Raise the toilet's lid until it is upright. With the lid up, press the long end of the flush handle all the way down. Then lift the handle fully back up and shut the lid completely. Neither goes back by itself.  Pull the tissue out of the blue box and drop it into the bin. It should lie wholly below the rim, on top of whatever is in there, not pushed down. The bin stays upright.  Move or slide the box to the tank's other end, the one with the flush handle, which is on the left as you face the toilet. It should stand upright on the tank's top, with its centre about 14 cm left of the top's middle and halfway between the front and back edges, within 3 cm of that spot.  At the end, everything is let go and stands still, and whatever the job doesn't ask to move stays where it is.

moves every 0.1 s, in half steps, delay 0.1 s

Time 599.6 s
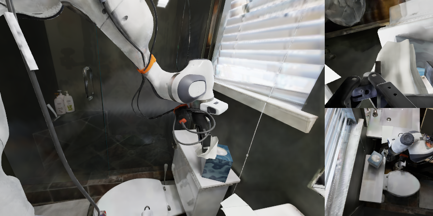C522 R545594362521598497496504600060e441476316

R412618424490490496490
R435628432494526489490
R458640443497552483490
R474652452498564482490
R485662461500570480490
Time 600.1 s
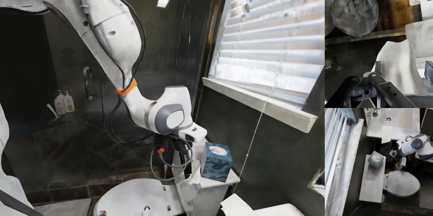C522 R532614350525597492501508600060e440476315

R494668463500572480490
R501672465498574479490
R505672463497572477490e547632676
R523668456494572475490e540652675
R540662450492572473490
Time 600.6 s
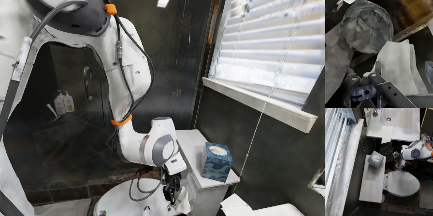C522 R524646341526594480549504587060e451491335

R567644437483556475490
R588626423476542476490
R606602413470530479490
R616588406466526481490
R617578404464524482490e536648546
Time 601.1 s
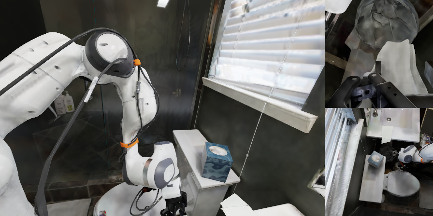C522 R531666329527589464571507570060e458513352

R617576404466524484490e537650533
R605568417474516486490
R589562430481508490490
R566542455487502493490
R548524474491500495490
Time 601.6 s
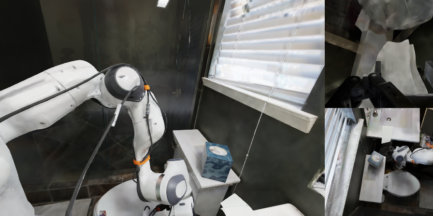C522 R545678313527582449579512560060e464532356

R537508491493500496490
R530500501494500497490
R526496502494500497490
R521498498494500497490
R518498495
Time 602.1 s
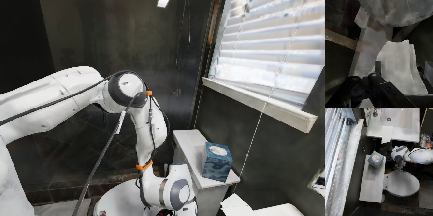C522 R549680312528580447579512560060e466536355

R513500496
R507502496
hold
hold
hold
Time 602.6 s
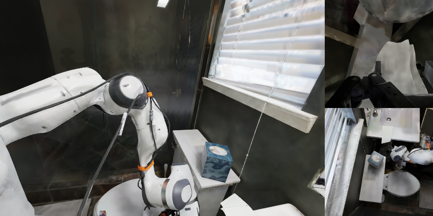C522 R551681311528579446579513560060e466538355

R499496501
R497496503
R497496503
R497498503
R496498501
R497498500
R497498497
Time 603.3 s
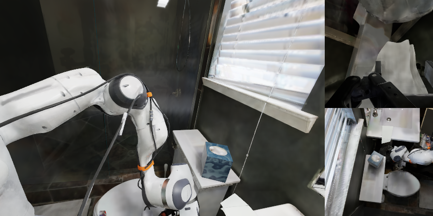C522 R551681311529579446579512560060e466538356

R497498497
R497498497
R496498499
R496498499
R496498499500500500527
R496498499500500500527
R497498500500500500527
R499498501500500500521
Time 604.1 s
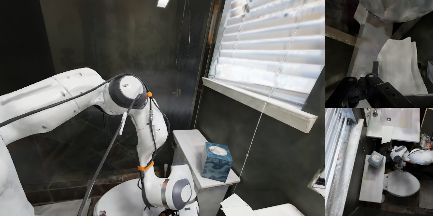C522 R550680311529579446579513560070e466538356

R499498501500500500512
hold
hold
hold
hold
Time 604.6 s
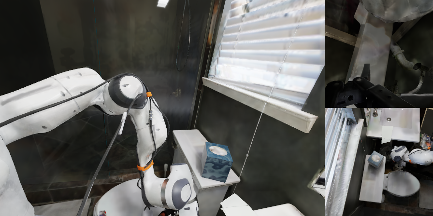C522 R550680311529579446579513560087e466538356

hold
hold
hold
hold
hold
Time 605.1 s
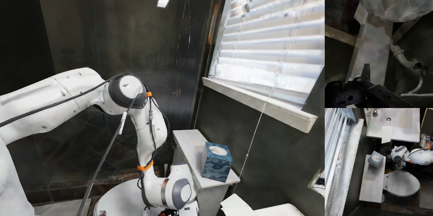C522 R550680311529579446579513560087e465537356

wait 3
R472478534509494503500
R445456569517488505500
R418434599526482508500
R399420616531480511500
R395408618534478511500
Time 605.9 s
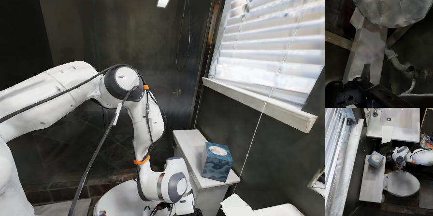C522 R543674322531583454575509566087e461527356

R396398614536476512500
R424376593538486512500
R449358576541496512500
R481338554544506512500
R505326538545510510500
